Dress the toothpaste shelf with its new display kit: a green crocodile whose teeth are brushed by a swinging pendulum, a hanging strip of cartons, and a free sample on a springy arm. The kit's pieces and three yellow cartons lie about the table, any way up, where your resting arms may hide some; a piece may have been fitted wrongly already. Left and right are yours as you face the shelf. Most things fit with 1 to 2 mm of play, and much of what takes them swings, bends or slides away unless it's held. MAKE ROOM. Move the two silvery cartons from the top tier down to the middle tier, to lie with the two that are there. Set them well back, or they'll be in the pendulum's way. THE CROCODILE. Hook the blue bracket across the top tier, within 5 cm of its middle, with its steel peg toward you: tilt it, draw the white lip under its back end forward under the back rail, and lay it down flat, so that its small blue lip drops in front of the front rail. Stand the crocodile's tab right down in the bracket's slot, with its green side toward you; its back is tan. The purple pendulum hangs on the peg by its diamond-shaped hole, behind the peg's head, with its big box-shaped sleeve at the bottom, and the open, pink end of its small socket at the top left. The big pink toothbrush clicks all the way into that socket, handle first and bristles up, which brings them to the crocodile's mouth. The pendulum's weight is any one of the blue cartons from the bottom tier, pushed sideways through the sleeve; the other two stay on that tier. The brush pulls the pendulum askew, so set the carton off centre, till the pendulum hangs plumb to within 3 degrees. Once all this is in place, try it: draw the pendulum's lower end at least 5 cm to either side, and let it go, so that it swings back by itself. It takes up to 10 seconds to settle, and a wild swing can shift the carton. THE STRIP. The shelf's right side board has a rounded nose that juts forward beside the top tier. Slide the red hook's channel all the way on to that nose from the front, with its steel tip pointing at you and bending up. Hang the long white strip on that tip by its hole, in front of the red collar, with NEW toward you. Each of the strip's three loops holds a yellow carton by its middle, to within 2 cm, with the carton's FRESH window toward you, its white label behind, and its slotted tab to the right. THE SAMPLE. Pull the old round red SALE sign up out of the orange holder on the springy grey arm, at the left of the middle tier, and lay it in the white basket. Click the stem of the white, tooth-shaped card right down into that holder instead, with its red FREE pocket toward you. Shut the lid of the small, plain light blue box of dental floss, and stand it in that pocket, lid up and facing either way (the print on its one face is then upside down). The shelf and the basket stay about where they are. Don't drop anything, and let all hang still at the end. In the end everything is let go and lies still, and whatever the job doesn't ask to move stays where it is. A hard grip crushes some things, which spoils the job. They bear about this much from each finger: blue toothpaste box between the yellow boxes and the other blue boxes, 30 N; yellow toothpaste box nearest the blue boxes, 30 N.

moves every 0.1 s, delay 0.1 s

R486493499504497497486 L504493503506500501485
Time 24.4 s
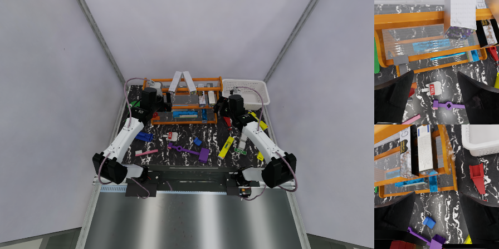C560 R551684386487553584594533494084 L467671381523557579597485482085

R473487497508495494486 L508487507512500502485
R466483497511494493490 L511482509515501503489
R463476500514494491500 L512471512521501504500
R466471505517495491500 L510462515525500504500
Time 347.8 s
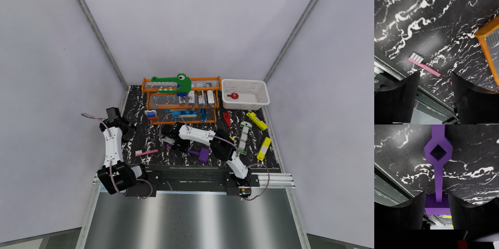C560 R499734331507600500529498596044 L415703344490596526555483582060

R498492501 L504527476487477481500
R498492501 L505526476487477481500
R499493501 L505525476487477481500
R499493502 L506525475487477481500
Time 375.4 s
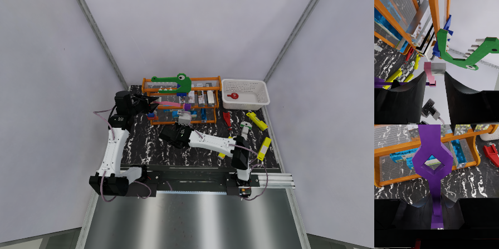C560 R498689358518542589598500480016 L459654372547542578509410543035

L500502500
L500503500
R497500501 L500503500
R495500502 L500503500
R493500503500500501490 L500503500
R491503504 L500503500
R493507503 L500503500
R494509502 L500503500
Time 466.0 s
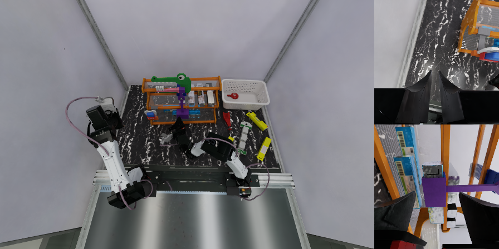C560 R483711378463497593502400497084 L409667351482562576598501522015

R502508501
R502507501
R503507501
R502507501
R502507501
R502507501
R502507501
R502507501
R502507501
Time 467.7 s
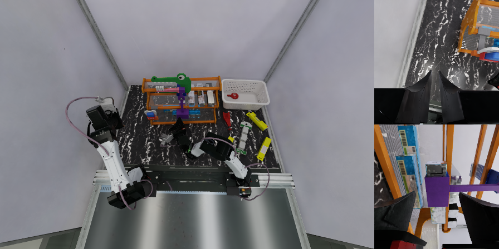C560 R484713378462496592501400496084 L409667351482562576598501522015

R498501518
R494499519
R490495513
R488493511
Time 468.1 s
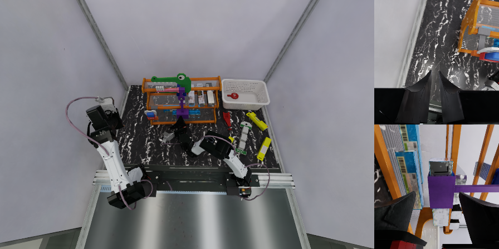C560 R485715382464497593500400497084 L409667351482562576598501522015

R489494510
R489496512
R490496513
R491496512
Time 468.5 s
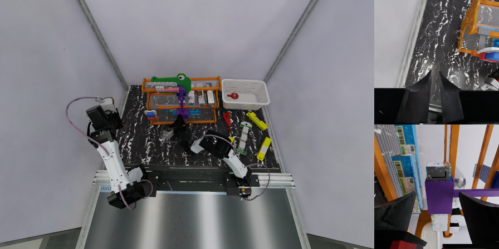C560 R484714385463496593501400496084 L409667351482562576598501522015

R490495511
R491495510
R491495507
R493496505
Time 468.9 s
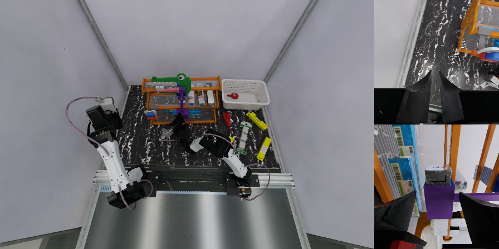C560 R483714387463496593501400496084 L409667351482562576598501522015

R493497503
R493497503
R493496503
R493496503
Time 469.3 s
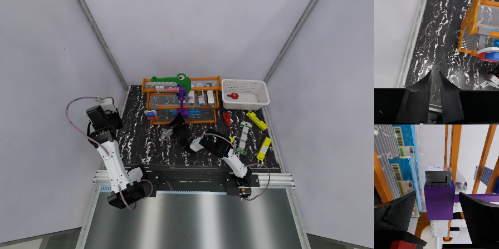C560 R483714388463497593500400497084 L409667351482562576598501522015

R493495503
R493495503
R493495503
R493495503
R495495503
R497498501
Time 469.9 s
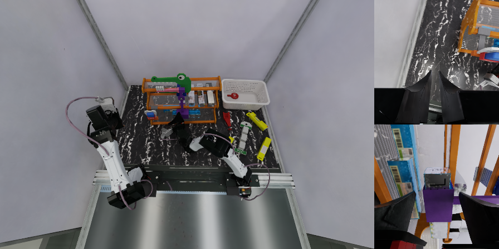C560 R482713388463496593501400496084 L409667351482562576598501522015

hold
hold
R499500500500500500494
R499500500500500500494
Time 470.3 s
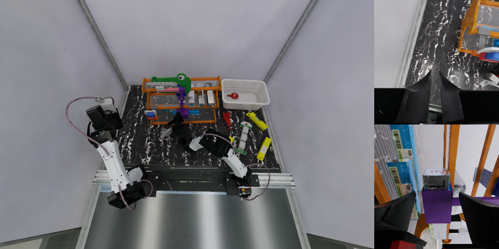C560 R481713389463497593500400497084 L409667351482562576598501522015

R499500500500500500487
R499500500500500500487
R499500500500500501487
R500499500501500501487
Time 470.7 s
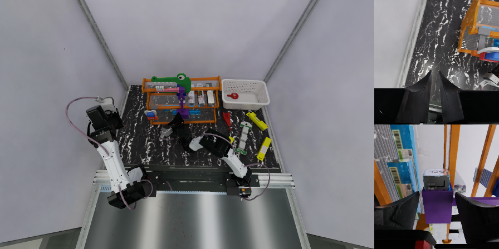C560 R481713389463497593500400497068 L409667351482562576598501522015

R500499500500500500487
R500499499500500501487
R500501499500500500487
R501502499500500499487
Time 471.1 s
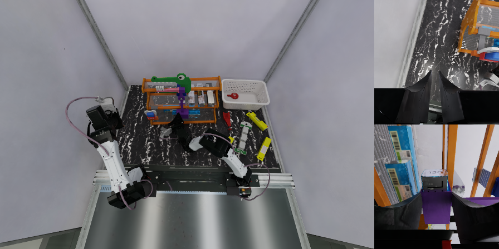C560 R481712389463496593501400496053 L409667351482562576598501522015

R501502499500500499494
R501502499500500499494
R501502499500500499494
R501502499500500499504
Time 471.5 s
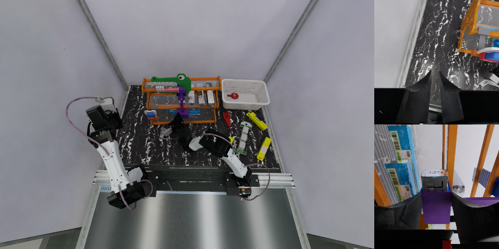C560 R481712389463496593501400496053 L409667351482562576598501522015

R501502499
R501502499
R501502499
R501502499
R501502499
R501502499
R501502499
R501502499
R501502499
R501502499
R501502499
R501502499
R502502500
R501502500
R501502500
hold
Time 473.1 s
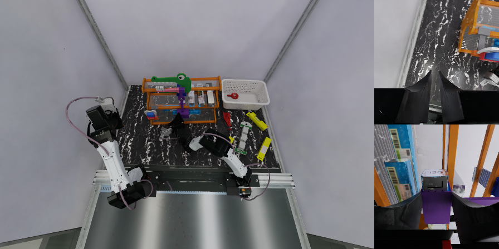C560 R482712389463496593500400495053 L409667351482562576598501522015

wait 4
R495500498499500504490
R488499496499499507490
R481497497499499512490
R473495496499498516490
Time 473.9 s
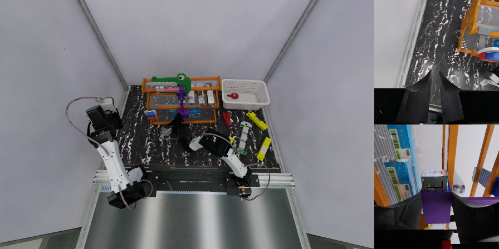C560 R481712389463495593501400495053 L409667351482562576598501522015

R469492496498498519490
R470491496498498519490
R475492496498498516490
R478493497498498514490
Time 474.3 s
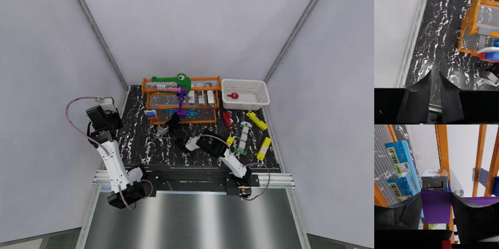C560 R475710389465489593515401494053 L409667351482562576598501522015

R480493497498498513490
R481493497498498512490
R481493497498498512490
R483493497498498511490
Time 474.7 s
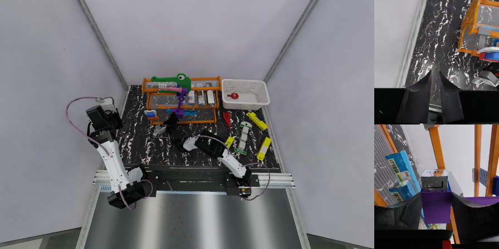C560 R472709389466486593523403494053 L409667351482562576598501522015

R483493497498498511490
R483492497498498511490
R485493497498498510490
R487495497498498508490
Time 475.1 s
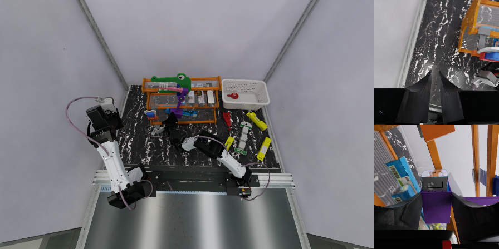C560 R469707389466484593529404494053 L409667351482562576598501522015

R489496497498498506490
R490496498498498506490
R490496498498498506490
R490496497498498506532
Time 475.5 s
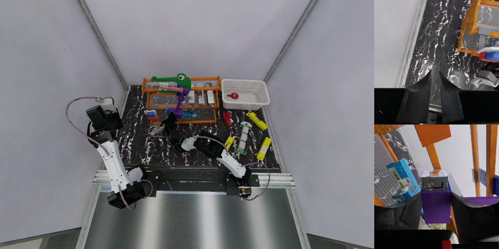C560 R469707389466484593530405495053 L409667351482562576598501522015

R490496498498498506532
R490495498499499505526
R491492498500499505500
R492488499500499505500
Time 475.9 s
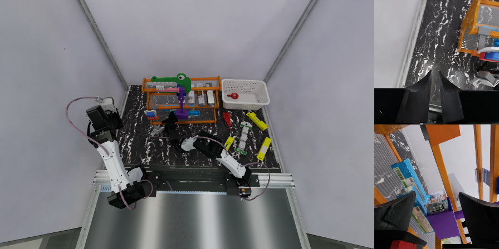C560 R468710388466485593530405496084 L409667351482562576598501522015

R492486499500499505500
R492485499500499506500
R492485499500499506500
R492485499501499506500
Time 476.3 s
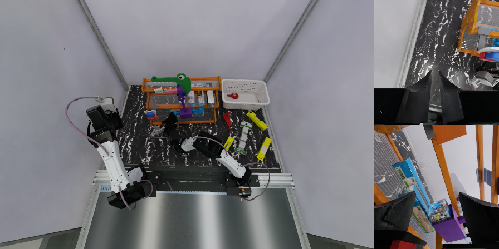C560 R468710388465486593530405497084 L409667351482562576598501522015

R493484499501499505500
R493484499501499505500
R493484499501499505500
R492484499501499505500
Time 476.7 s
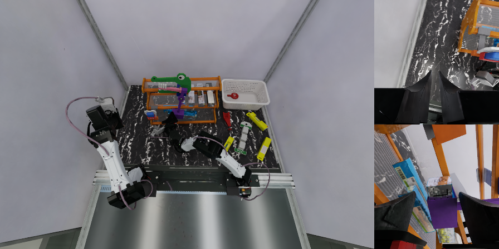C560 R468710388465486593530405497084 L409667351482562576598501522015

R492484499501499505500
R493485500501499505500
R494486500501500505500
R494486500500500505500
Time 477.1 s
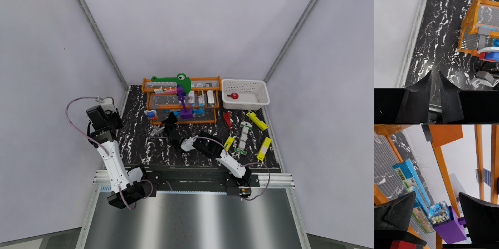C560 R468710388465485593531405497084 L409667351482562576598501522015

R494486500500500505500
R494487500500499504500
R494488500500499504500
R495487500501499504500
